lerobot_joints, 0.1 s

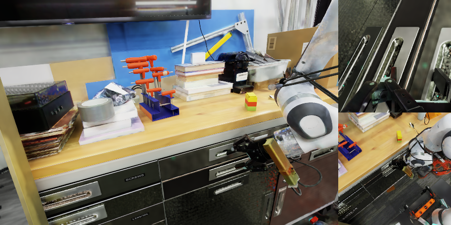R joints -20 28 9 -136 111 135 -72, 534 35 192, 56 61 -57, 44 37 82, 58. Camera 89 381 598, 91 -23 -35, -27 -96 -8
{"j1.pos": -20.4, "j2.pos": 28.0, "j3.pos": 9.5, "j4.pos": -135.9, "j5.pos": 110.8, "j6.pos": 135.0, "j7.pos": -71.5, "grip.pos": 66}

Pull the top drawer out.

{"j1.pos": -20.4, "j2.pos": 28.8, "j3.pos": 9.7, "j4.pos": -135.6, "j5.pos": 110.4, "j6.pos": 135.3, "j7.pos": -69.6, "grip.pos": 65}
